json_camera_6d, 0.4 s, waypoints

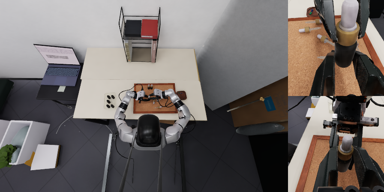R 47 9 956, -90 19 38, -6 -94 33, 20. L 40 24 994, 93 21 31, -9 93 -36, 22. Camera 1045, -1 -36 -93
{"right": {"position": [0.047, 0.009, 0.956], "rotation": [-0.423, -0.280, -0.862, -0.055, -0.941, 0.333], "gripper": 0.020}, "left": {"position": [0.040, 0.024, 0.994], "rotation": [0.364, -0.303, -0.881, -0.087, 0.930, -0.356], "gripper": 0.022}}

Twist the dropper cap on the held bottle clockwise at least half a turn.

{"right": {"position": [0.047, 0.013, 0.956], "rotation": [-0.422, -0.363, -0.831, 0.175, -0.932, 0.318], "gripper": 0.007}, "left": {"position": [0.040, 0.025, 0.994], "rotation": [0.360, -0.303, -0.882, -0.091, 0.930, -0.356], "gripper": 0.000}}
